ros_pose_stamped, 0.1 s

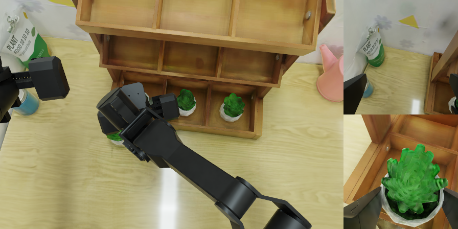R 377 121 99, 66 18 -73, 28 -96 1, 53. L 339 295 349, 77 15 -62, 18 -98 0, 86. Camera 123 23 764, 32 1 -95, 4 -100 0
right_pose: {position: {x: 0.3766, y: 0.1213, z: 0.0995}, orientation: {x: -0.921, y: -0.132, z: -0.364, w: 0.048}}
right_gripper: {position: 0.0530}
left_pose: {position: {x: 0.3390, y: 0.2950, z: 0.3491}, orientation: {x: -0.896, y: -0.082, z: -0.435, w: 0.042}}
left_gripper: {position: 0.0860}

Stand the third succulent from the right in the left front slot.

right_pose: {position: {x: 0.3923, y: 0.1289, z: 0.0854}, orientation: {x: -0.923, y: -0.122, z: -0.362, w: 0.042}}
right_gripper: {position: 0.0458}
left_pose: {position: {x: 0.3390, y: 0.2950, z: 0.3492}, orientation: {x: -0.896, y: -0.082, z: -0.435, w: 0.042}}
